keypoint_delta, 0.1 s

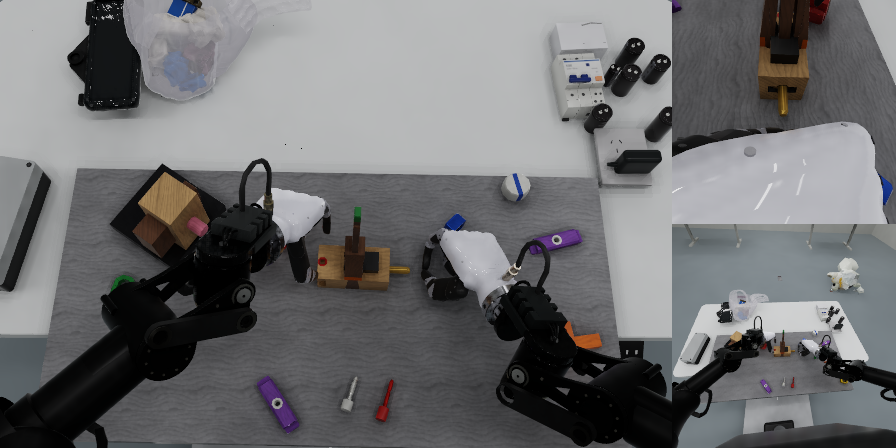R 122 927 287, -76 64 11, 7 -8 99, 0, tips -54 123 180, -63 152 201, -63 120 151, -83 124 141, -103 129 132. L -22 872 297, 47 85 -25, 23 16 96, 62, tips 35 101 187, 37 195 197, 43 127 147, 64 131 139, 85 135 132. Camera 977, 0 93 36, 100 0 0

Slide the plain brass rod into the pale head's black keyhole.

R497503499500499506499500497t500500500i500500500m500500500 L507502501498503504496500495t500500500i500500500m500500500
